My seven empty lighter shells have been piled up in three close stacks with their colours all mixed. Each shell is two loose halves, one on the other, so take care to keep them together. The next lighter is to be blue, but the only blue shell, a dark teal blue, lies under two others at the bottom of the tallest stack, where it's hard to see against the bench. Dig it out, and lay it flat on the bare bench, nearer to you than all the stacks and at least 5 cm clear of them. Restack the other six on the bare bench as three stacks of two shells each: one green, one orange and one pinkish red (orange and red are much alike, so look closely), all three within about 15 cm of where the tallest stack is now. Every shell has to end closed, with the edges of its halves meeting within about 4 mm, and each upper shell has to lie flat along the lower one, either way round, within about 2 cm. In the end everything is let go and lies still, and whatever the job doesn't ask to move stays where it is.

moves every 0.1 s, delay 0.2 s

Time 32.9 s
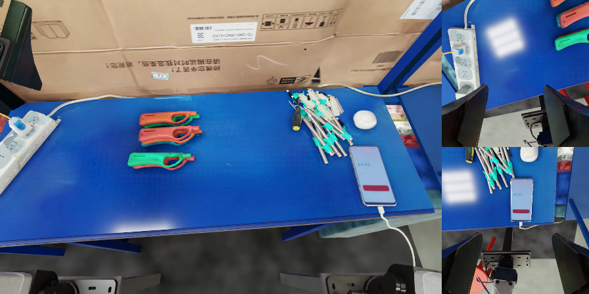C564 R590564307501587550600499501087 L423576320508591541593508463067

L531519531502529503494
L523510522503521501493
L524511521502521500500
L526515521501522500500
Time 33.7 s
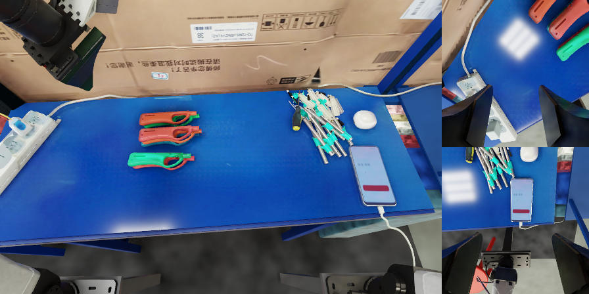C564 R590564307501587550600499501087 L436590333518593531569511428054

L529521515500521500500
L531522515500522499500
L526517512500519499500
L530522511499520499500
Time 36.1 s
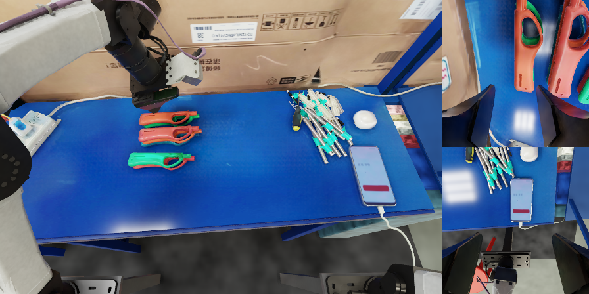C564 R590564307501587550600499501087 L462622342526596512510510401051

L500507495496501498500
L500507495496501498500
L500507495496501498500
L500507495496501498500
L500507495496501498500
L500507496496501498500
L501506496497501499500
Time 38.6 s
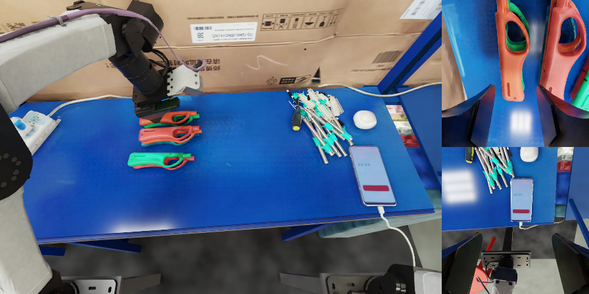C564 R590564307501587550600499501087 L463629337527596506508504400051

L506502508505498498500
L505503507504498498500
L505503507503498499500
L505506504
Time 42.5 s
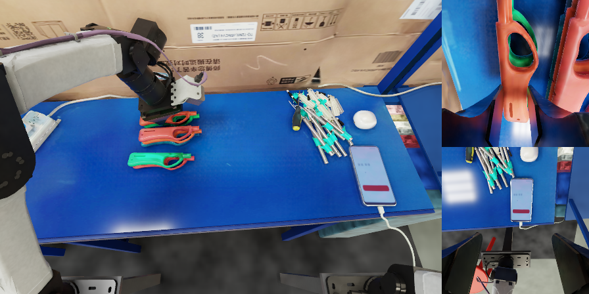C564 R590564307501587550600499501087 L463636339528595510509507401028

L514443482504494501500
L518455468501491502500
L512470469499492503500
L516481470500489502500
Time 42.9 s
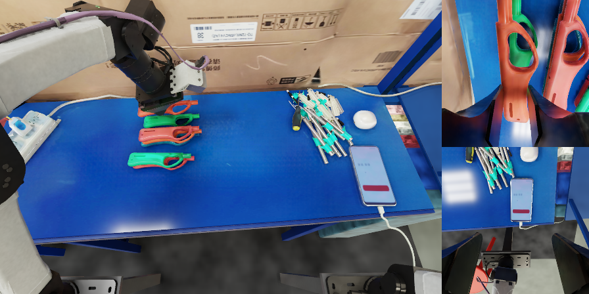C564 R590564307501587550600499501087 L467623338530594514512511401028

L520487473502485501500
L522487476504484501500
L529483477507484499500
L530481478508483498500
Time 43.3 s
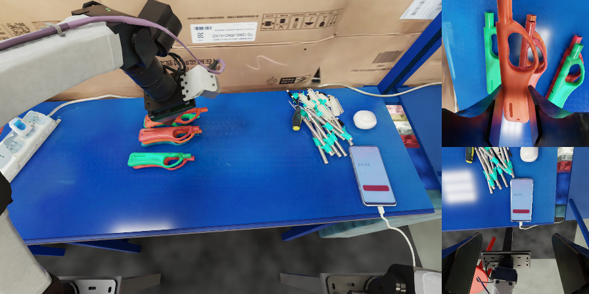C564 R590564307501587550600499501087 L474623327527596512520507402028

L526483477507483499500
L527488477506482499500
L528493478506482498500
L526496478506482498500
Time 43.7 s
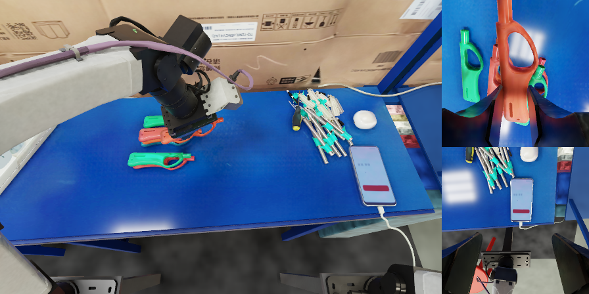C564 R590564307501587550600499501087 L485622318526595516531508405028

L520503483506483499500
L516508489506485500500
L512512494505487501500
L510513496505489501500
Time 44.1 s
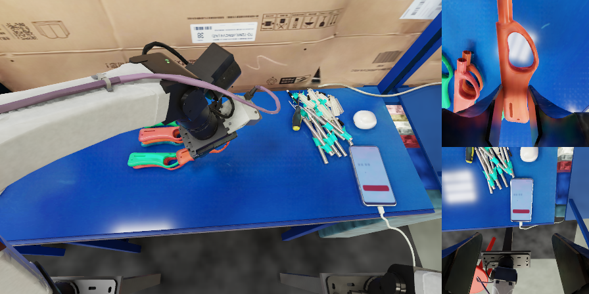C564 R590564307501587550600499501087 L492627310523596518541507409029

L509515497504491502500
L505518498503493502500
L503518500503494502500
L502514501504495502500
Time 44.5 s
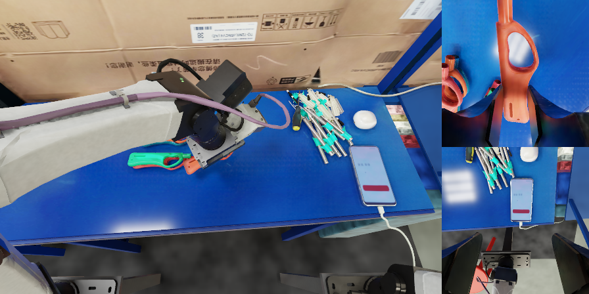C564 R590564307501587550600499501087 L496631307522596520547507412029

L502511502504496502500
L503510502504497501500
L501507502504497502500
L499508503503498501500
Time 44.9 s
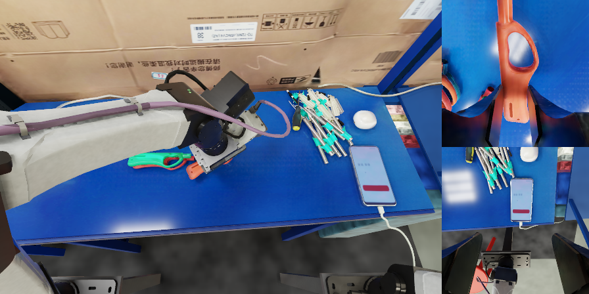C564 R590564307501587550600499501087 L496635307521596520550507413029

L498508505503499501500
L497508505502500501500
L498507504
L498504504
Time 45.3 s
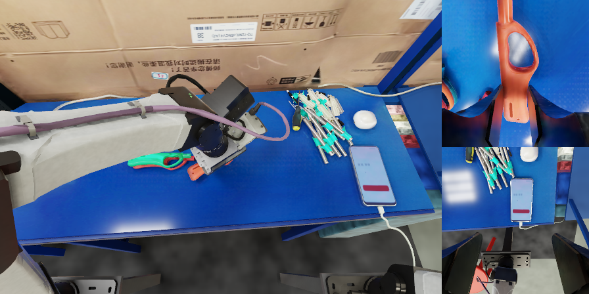C564 R590564307501587550600499501087 L496636307521595521550507414029

L497503504
L497502503
L497502503
L497502503
L497503503
L497503503
L497502503
L497501503
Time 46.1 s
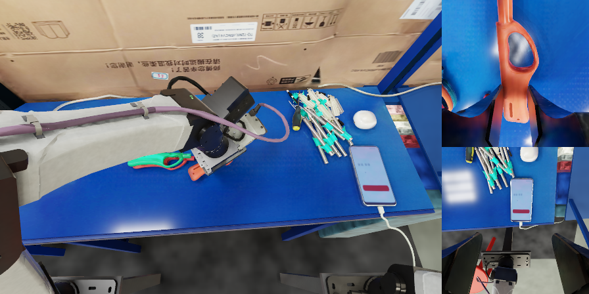C564 R590564307501587550600499501087 L497637307522595521550507414029

L497501503
L497502503
L497501503
L497504503
L497507503
L497508503
L497508503
L498505503502500501524
L498503503502500501524
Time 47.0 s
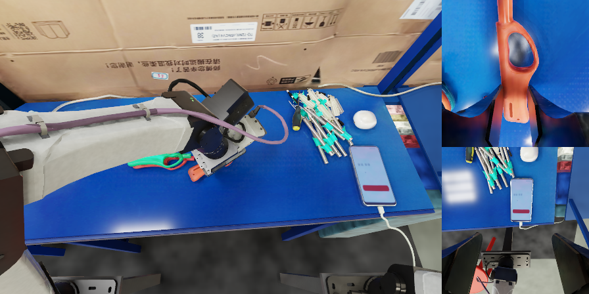C564 R590564307501587550600499501087 L496639307521595521550507414029

L497502503502500501517
L497501503
L497501503
L497501503
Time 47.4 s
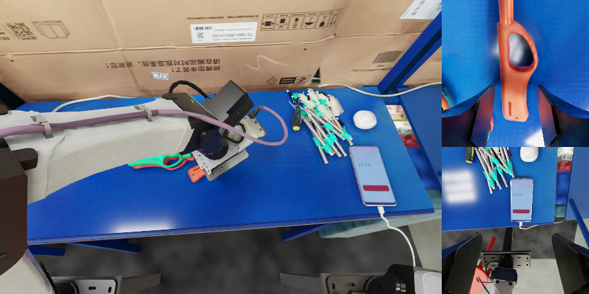C564 R590564307501587550600499501087 L497639307522595521550507414051

L498484503503500500500
L499467504504500499500
L497456504505500499500
L497445505505501498500
L490443506505505497500
L481448505504508498500
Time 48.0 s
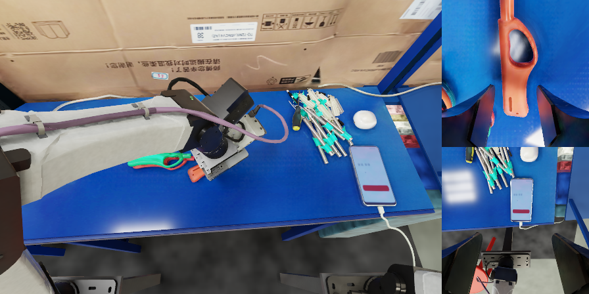C564 R590564307501587550600499501087 L496634307522595521550508414051

L466466499501512500500
L460480494498516501500
L463490490497516502500
L461495490496519502500
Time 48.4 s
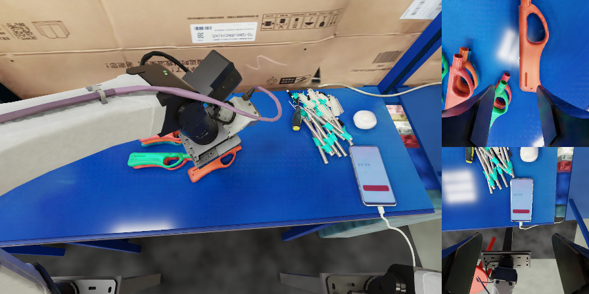C564 R590564307501587550600499501087 L490625310525594522545509411051

L461493492497522500500
L469490493498518499500
L468488494498520498500
L469488493498522498500
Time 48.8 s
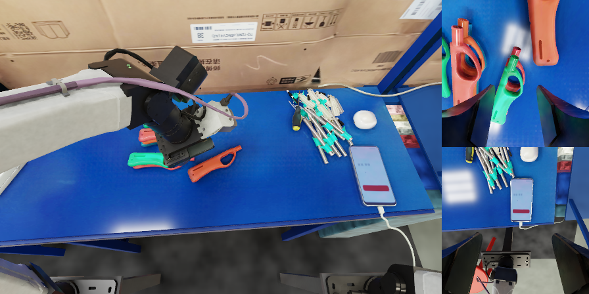C564 R590564307501587550600499501087 L476626310525596513530505405051

L473490491498519498500
L472492491498517499500
L477493490498517499500
L482493490498514499500
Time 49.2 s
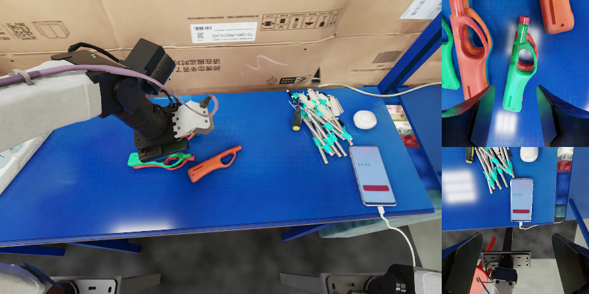C564 R590564307501587550600499501087 L467626311528596508516504401051

L488497491498511499500
L495501491498508499500
L498504492498506499500
L498505493498504499500
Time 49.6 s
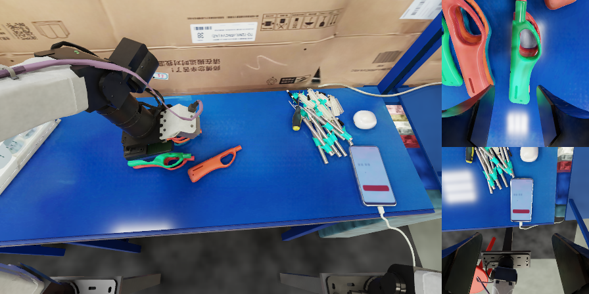C564 R590564307501587550600499501087 L462627311529596504506503400051

L498506496498503499500
L499508497498503499500
L499508498498503499500
L500509497
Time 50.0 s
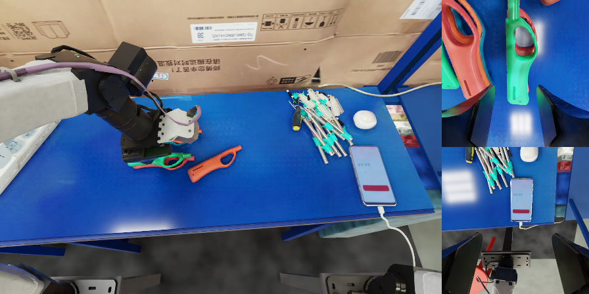C564 R590564307501587550600499501087 L462628310529596503503502400051

L500508497
L501505496
L501503497
L501502497
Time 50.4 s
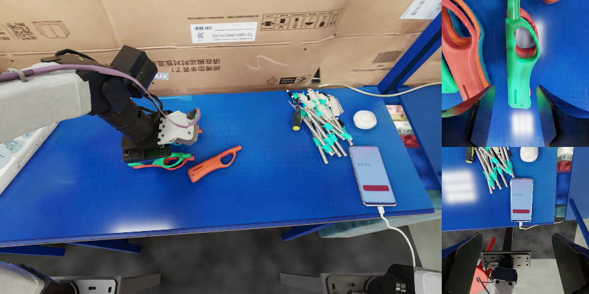C564 R590564307501587550600499501087 L461630310529596502502501400051

L501501496
L501501496
L500501496
L500501496
L500501496
L501501496
L501501496
L500501496
L500501496
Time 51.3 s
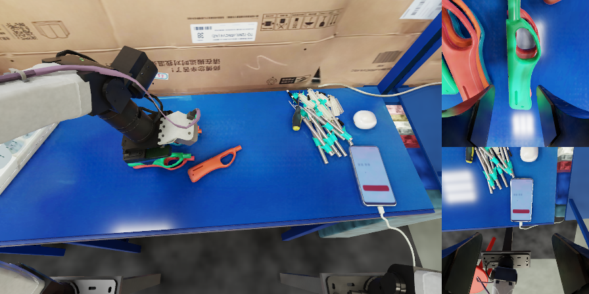C564 R590564307501587550600499501087 L461630311529596502501501400051

L500501496
L500505496
L499509496
L499508496
L500508498
L501508500
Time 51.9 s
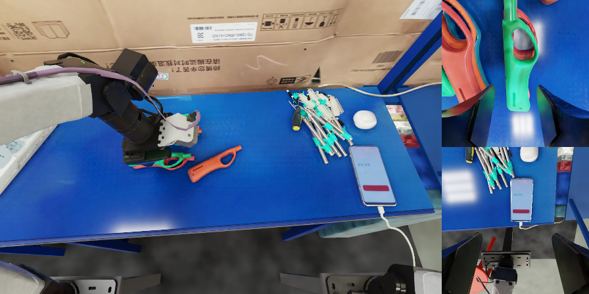C564 R590564307501587550600499501087 L461632309529596500501500400051

L501509500
L501509500
L501507500
L501504500
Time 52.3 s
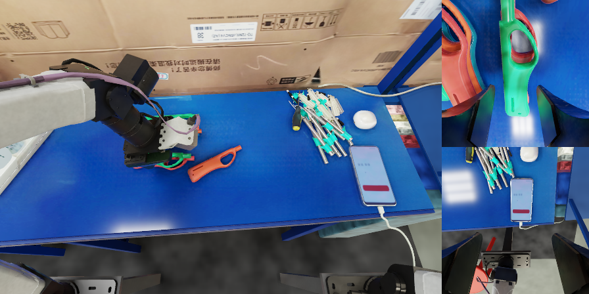C564 R590564307501587550600499501087 L461635309529596500501500400051

L501502500
hold
hold
hold
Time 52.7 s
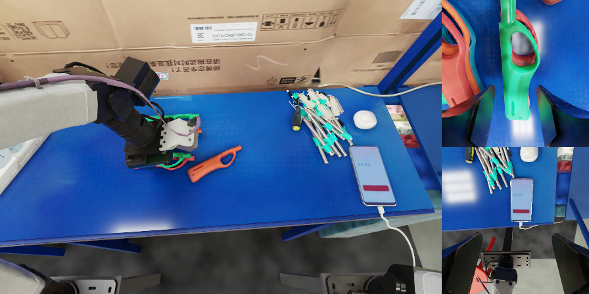C564 R590564307501587550600499501087 L461636310529596501501500400051

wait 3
L500501499500500500494
L500500500500500500494
L500500500500500500488
L500499501500500500488
L500499501500500500488
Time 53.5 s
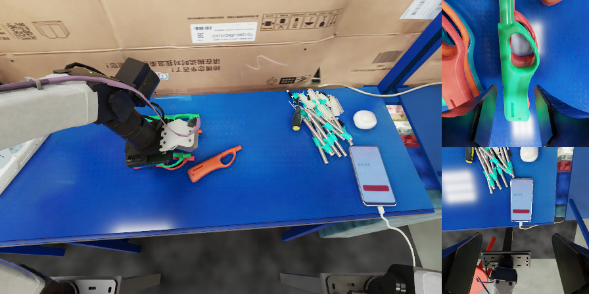C564 R590564307501587550600499501087 L461636309530595500501500400043

L500499501500500500488
L500499501500500500488
L500499501500500500488
L500499501500500500488
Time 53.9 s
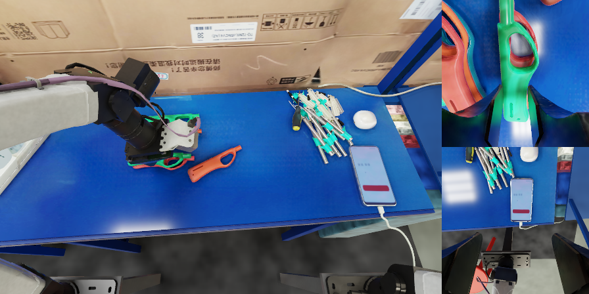C564 R590564307501587550600499501087 L461636309530595500501500400028

L500499501500500500494
L500498501500500500494
L500483501502500500494
L500467501504500499504
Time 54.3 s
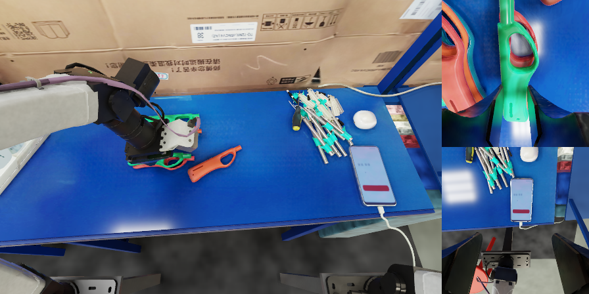C564 R590564307501587550600499501087 L461636309530595500501500400028

L501456503504500499500
L501447507505499498500
L502456515502499500500
L500470518497498502500
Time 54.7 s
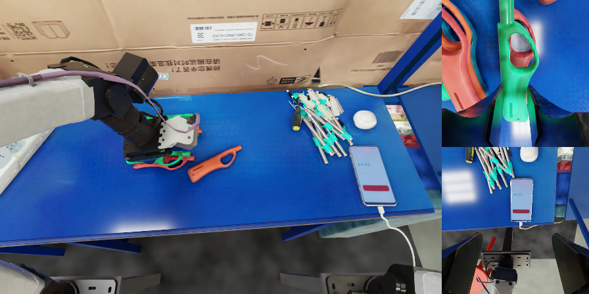C564 R590564307501587550600499501087 L462629311531595502501501400028

L501482526496497502500
L500493530495497503500
L500496525495497502500
L501495528497496501500
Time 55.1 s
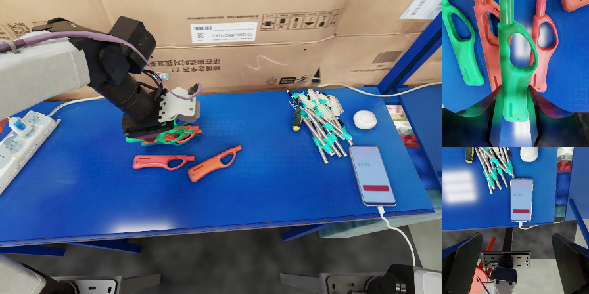C564 R590564307501587550600499501087 L463623321531595503504502400028

L502496531497495501500
L502497527497494501500
L503503525499495500500
L503507519499496500500
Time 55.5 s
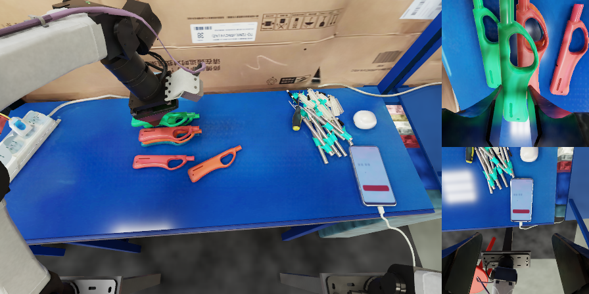C564 R590564307501587550600499501087 L465623334530595503507501400028

L504507520501496500500
L503504516501496500500
L502505509500496500500
L500500500500500500500
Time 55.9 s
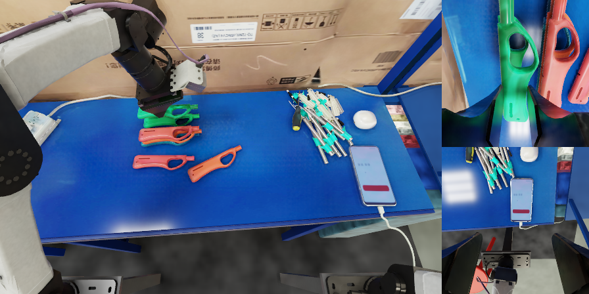C564 R590564307501587550600499501087 L465627339530595503508500400028

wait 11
L502491501505498500500
L504481502511497501500
L504485503512497501500
L503484509514496501500
